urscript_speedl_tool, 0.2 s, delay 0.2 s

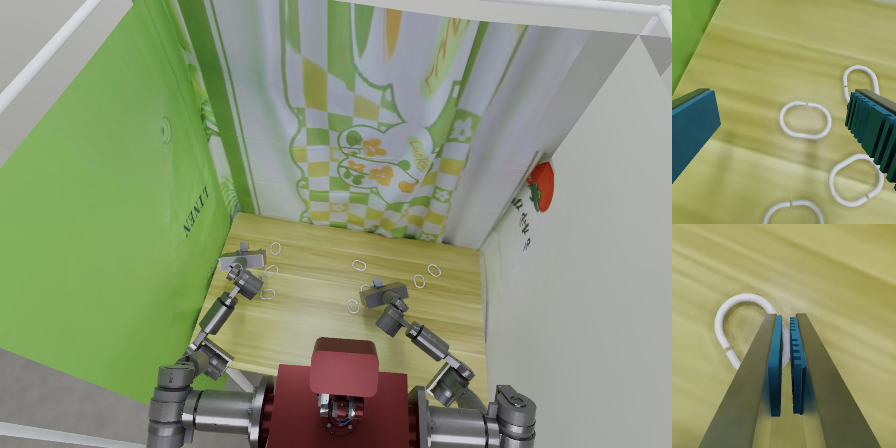R 157 1323 570, -15 84 52, 96 0 28, 4. L -300 1259 682, -6 77 64, 99 -1 10, 74. Camera 1341, 1 84 54, 100 -1 0

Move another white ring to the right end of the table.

speedl(in_tool([0.029, 0.051, -0.077, 0.00, 0.00, 0.00]), a=5) # right
rq_move(255) # right
speedl(in_tool([0.000, 0.000, 0.000, 0.00, 0.00, 0.00]), a=5) # left
rq_move(1) # left
